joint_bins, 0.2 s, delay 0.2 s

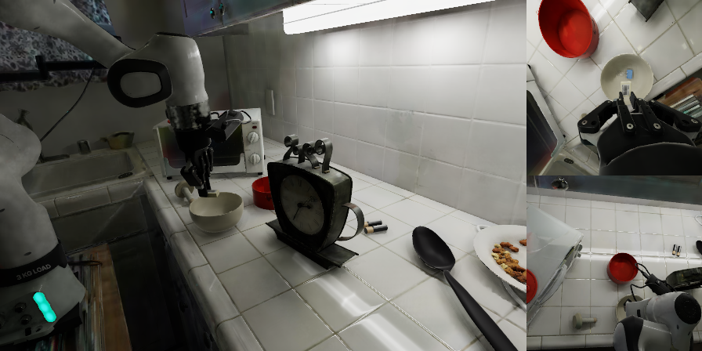R joints -15 -26 7 -160 11 137 -152, 371 -36 92, 7 7 -100, -68 -72 -10, 21. Camera 170 -694 381, 45 81 -37, 86 -51 -8

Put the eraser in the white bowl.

129 140 128 124 130 145 126 0
